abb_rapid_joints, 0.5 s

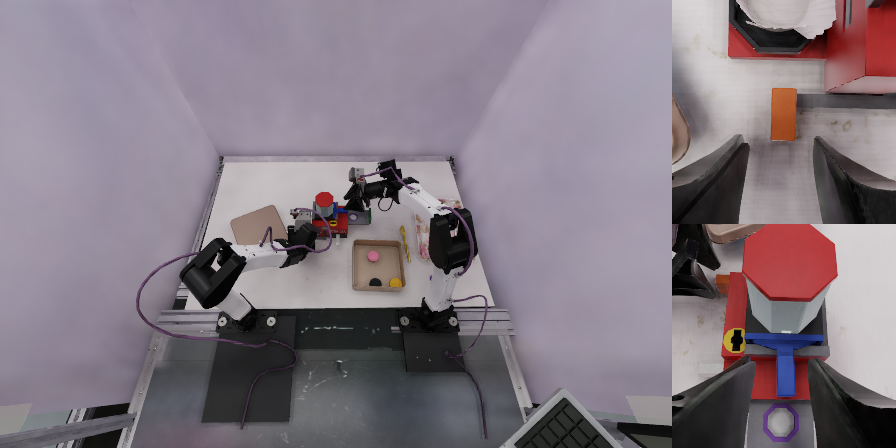R joints 19 110 83 -20 -61 -45, 387 -30 172, 4 93 -36, 100 -3 4, 36. L joints -43 90 37 1 -32 -31, 296 133 35, 75 2 -66, 1 -100 -2, 47. Camera -164 14 945, 51 -1 -86, 0 -100 1
T_ROB_R: MoveAbsJ [19.1,109.8,82.7,-20.2,-60.7,-44.8], vmax, fine, tool0;
T_ROB_R: g_MoveTo 35.7;
T_ROB_L: MoveAbsJ [-42.9,90.0,37.5,1.2,-31.7,-31.1], vmax, fine, tool0;
T_ROB_L: g_MoveTo 47.5;

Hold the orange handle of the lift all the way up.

T_ROB_R: MoveAbsJ [21.0,117.1,84.8,-21.0,-56.9,-47.3], vmax, fine, tool0;
T_ROB_R: g_MoveTo 40.3;
T_ROB_L: MoveAbsJ [-40.5,94.7,37.4,8.8,-29.0,-27.6], vmax, fine, tool0;
T_ROB_L: g_MoveTo 44.5;
